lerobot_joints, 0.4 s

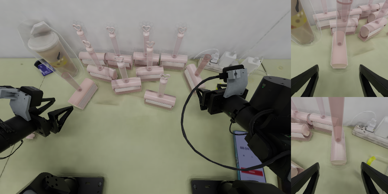R joints -4 64 15 14 -14 -10, 307 -212 89, 81 18 -56, 22 -98 0, 76. L joints 45 61 22 -21 51 52, 240 285 90, 77 -33 -54, -38 -92 2, 74. Camera 103 1 451, 43 1 -90, 2 -100 -1
{"right_j1.pos": -4.1, "right_j2.pos": 64.0, "right_j3.pos": 15.1, "right_j4.pos": 13.8, "right_j5.pos": -13.7, "right_j6.pos": -9.6, "right_grip.pos": 77, "left_j1.pos": 44.9, "left_j2.pos": 60.7, "left_j3.pos": 21.7, "left_j4.pos": -21.0, "left_j5.pos": 50.8, "left_j6.pos": 52.3, "left_grip.pos": 75}

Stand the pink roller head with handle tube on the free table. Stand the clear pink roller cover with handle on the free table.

{"right_j1.pos": -3.5, "right_j2.pos": 68.3, "right_j3.pos": 15.2, "right_j4.pos": 21.0, "right_j5.pos": -12.8, "right_j6.pos": -8.7, "right_grip.pos": 77, "left_j1.pos": 42.6, "left_j2.pos": 62.4, "left_j3.pos": 20.3, "left_j4.pos": -12.0, "left_j5.pos": 48.6, "left_j6.pos": 47.4, "left_grip.pos": 75}
